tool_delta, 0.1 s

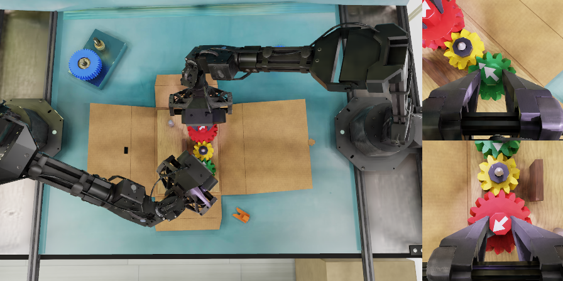R -20 770 178, 3 87 -49, -100 2 -2, 24. L -21 768 57, 45 76 47, 72 1 -69, 24. Camera 823, 0 98 18, 100 0 0

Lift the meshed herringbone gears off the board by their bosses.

R498504488497499499476 L504505489497500499476
